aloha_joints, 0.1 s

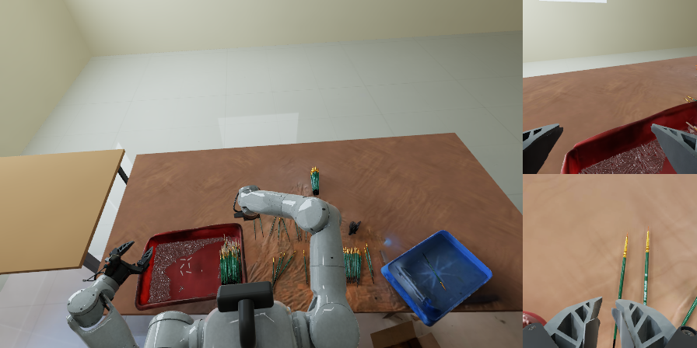R joints -163 82 139 -74 170 28 -42, 526 -10 70, 27 4 -96, 13 -99 -1, 15. L joints 106 -70 -148 -118 -11 38 -73, 357 409 217, 89 -35 -28, -37 -93 -1, 79. Camera -120 -42 1152, 65 -3 -76, -8 -100 -3
[1.847, -1.217, -2.588, -2.062, -0.187, 0.661, -1.274, 1.00, -2.852, 1.426, 2.418, -1.289, 2.967, 0.490, -0.732, 0.19]

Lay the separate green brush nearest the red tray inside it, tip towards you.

[1.847, -1.217, -2.588, -2.062, -0.187, 0.661, -1.274, 1.00, -2.885, 1.420, 2.443, -1.277, 2.985, 0.460, -0.785, 0.20]
